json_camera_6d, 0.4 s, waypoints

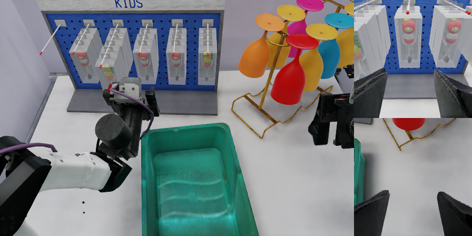R 323 16 594, -3 -30 95, 100 -7 1, 65. L -100 -76 744, 7 -89 45, 100 3 -10, 67. Camera 751, -4 -65 -76
{"right": {"position": [0.323, 0.016, 0.594], "rotation": [-0.065, -0.952, -0.300, 0.997, -0.073, 0.013], "gripper": 0.065}, "left": {"position": [-0.100, -0.076, 0.744], "rotation": [-0.074, -0.454, -0.888, 0.995, 0.026, -0.096], "gripper": 0.067}}

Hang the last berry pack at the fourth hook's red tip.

{"right": {"position": [0.323, 0.017, 0.594], "rotation": [-0.072, -0.952, -0.297, 0.997, -0.078, 0.009], "gripper": 0.066}, "left": {"position": [-0.107, -0.057, 0.724], "rotation": [-0.062, -0.450, -0.891, 0.997, 0.016, -0.078], "gripper": 0.067}}
